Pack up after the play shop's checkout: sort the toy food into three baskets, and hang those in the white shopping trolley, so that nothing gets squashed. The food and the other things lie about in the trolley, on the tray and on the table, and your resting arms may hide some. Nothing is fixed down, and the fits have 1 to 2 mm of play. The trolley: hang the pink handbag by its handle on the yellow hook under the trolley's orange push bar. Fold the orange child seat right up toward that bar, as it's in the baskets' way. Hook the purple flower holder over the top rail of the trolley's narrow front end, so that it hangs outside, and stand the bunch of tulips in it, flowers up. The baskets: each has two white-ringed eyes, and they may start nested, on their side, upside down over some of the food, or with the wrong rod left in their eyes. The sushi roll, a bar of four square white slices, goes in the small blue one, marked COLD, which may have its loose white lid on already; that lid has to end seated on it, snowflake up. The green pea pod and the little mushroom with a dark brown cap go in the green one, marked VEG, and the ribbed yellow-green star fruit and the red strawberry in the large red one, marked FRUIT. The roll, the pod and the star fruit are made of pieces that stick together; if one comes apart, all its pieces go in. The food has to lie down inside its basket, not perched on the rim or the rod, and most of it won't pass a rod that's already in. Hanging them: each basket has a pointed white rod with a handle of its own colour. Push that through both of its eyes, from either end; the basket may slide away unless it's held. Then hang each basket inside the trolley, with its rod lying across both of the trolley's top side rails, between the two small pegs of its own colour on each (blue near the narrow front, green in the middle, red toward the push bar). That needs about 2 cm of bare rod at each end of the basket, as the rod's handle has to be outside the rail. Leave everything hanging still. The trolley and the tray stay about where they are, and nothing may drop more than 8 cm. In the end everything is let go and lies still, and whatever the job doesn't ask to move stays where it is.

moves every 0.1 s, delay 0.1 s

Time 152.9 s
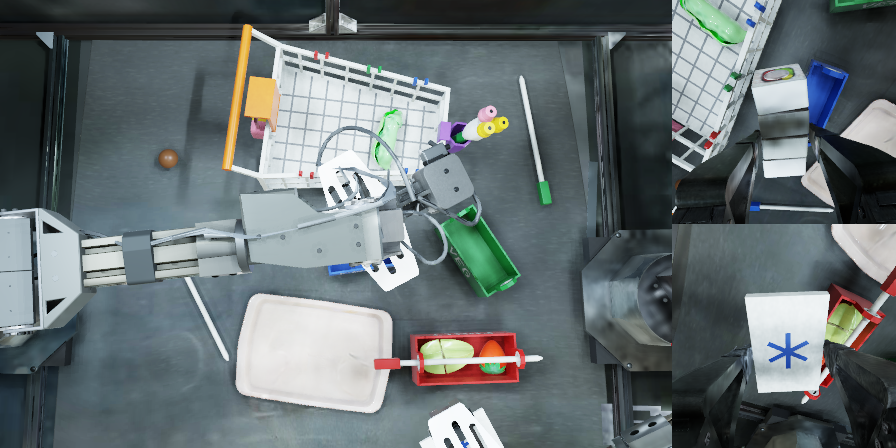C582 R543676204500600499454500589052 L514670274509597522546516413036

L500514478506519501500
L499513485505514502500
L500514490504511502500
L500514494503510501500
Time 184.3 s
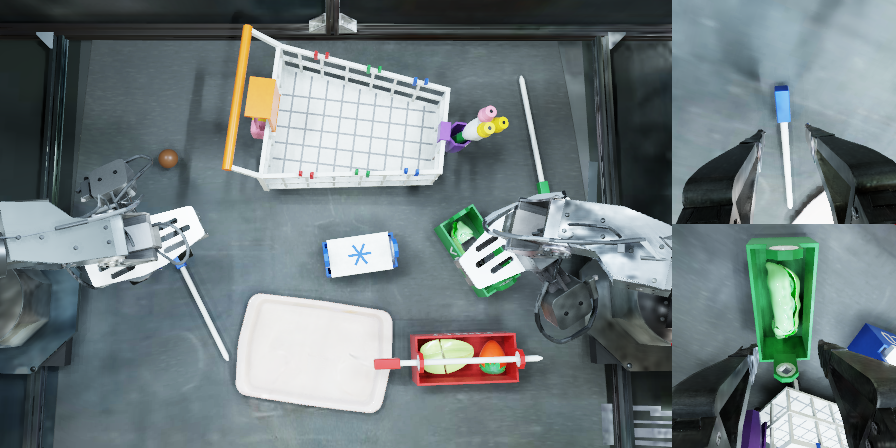C582 R557687268498600501415499447044 L445699264499600502589500545031

R502506500
R502506500
R501504500
R501502500
hold
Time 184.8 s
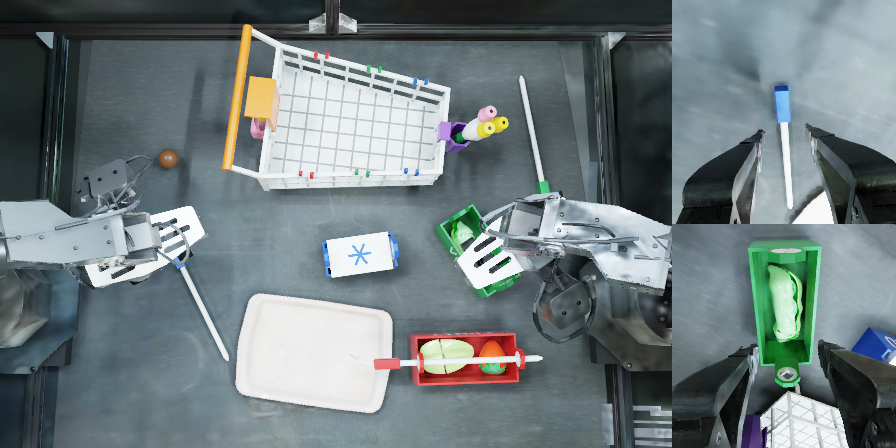C582 R557688268500600500415500447044 L445699264499600502589500545031

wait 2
L500510502500499500500
L500519503
L500523503
L499523502
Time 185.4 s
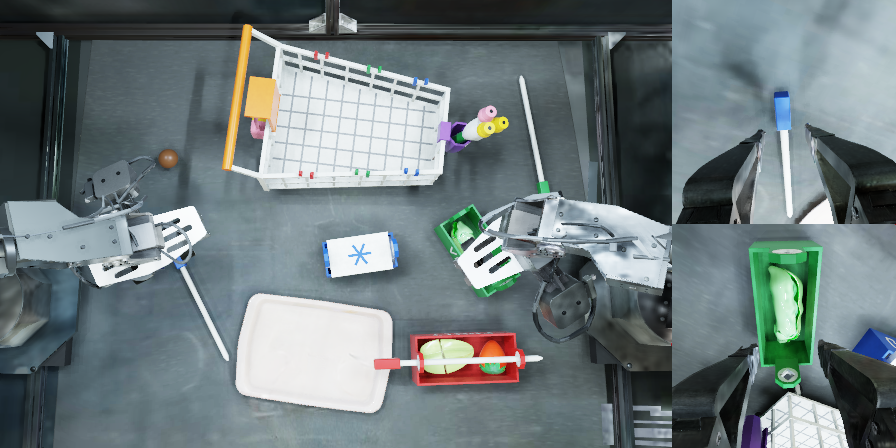C582 R558688268501600500415501447044 L445702264499600502589500546031

L500518501
L500514501
L500509501
L499506501
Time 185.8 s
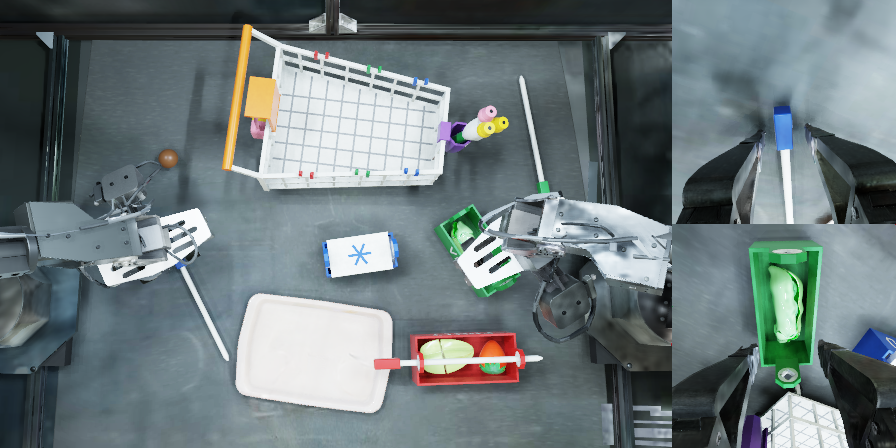C582 R558688268501600500415501447044 L445709265499600502589500546031

L499504501
L499503501
L500502500500500499470
L500501499500500499470
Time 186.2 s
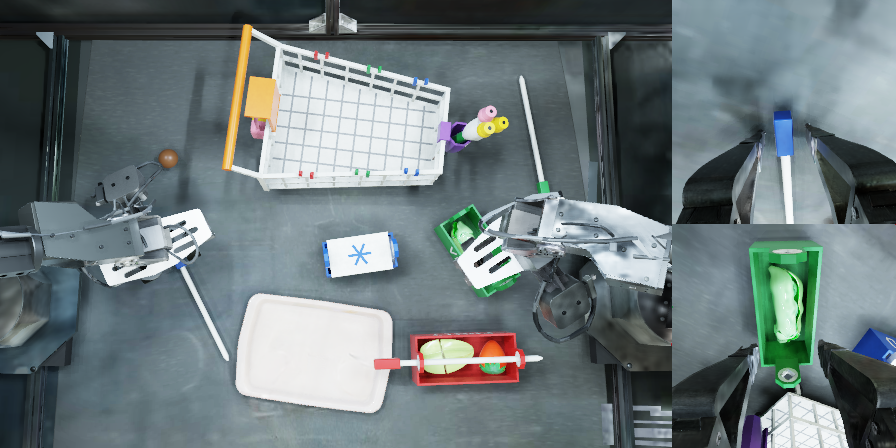C582 R558688268501600500415501447044 L445711265499600502589500546024

L499501499500500500484
L500500499500500500488
L500500499500500500488
L499501499500500500488
L501487499
L503473500500500498490
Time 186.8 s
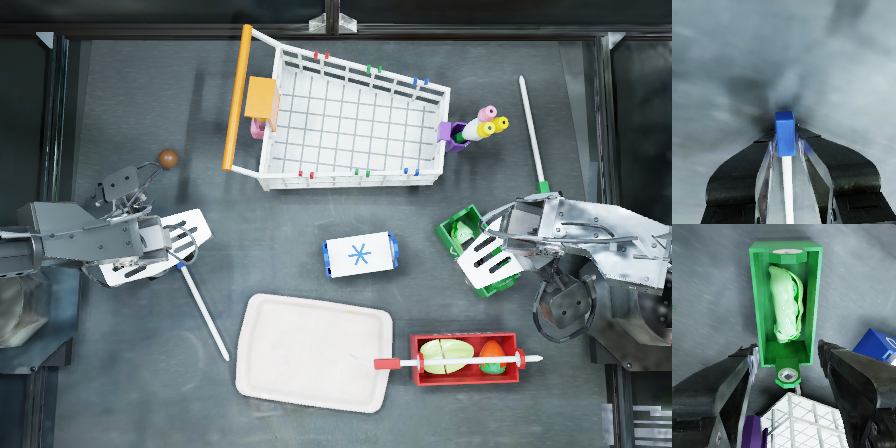C582 R558688268501600500415501447044 L445711265499600502589499546013

L503468500500500499490
L504470500
L504481500
L505489500
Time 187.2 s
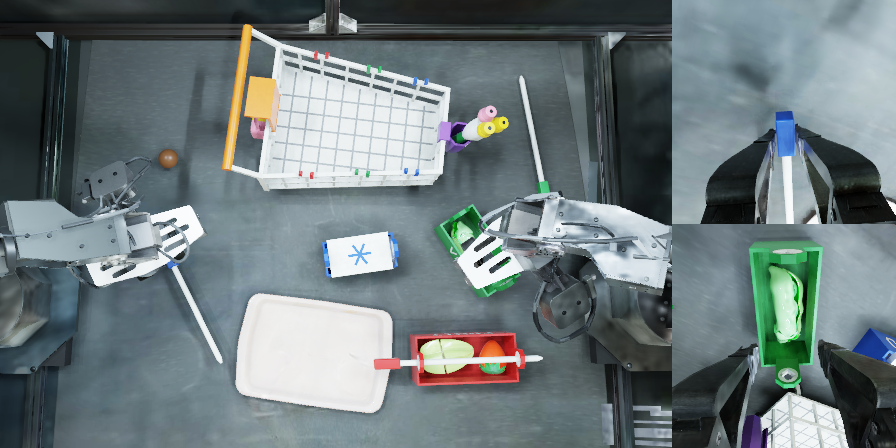C582 R558688268501600500415501447044 L444703264498600502588501547013

L506493500
L506494500
L506494500
L506494500
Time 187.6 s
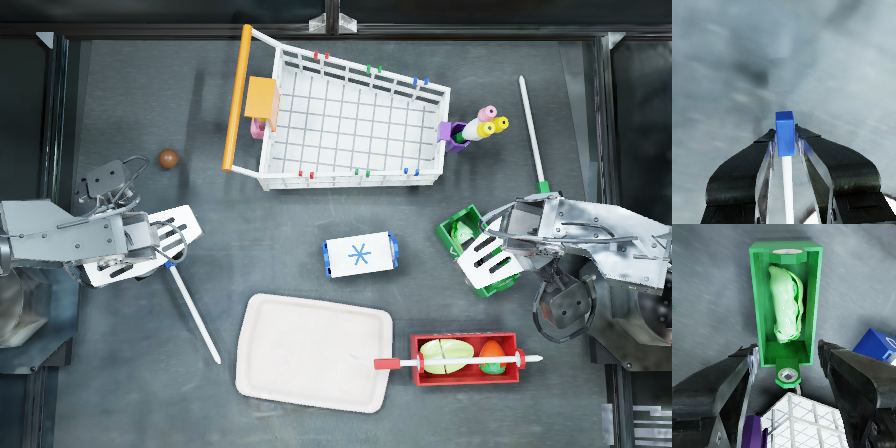C582 R558688268501600500415501447044 L444702264498600502588501547013

L505496500
L503498501
L502499501
hold
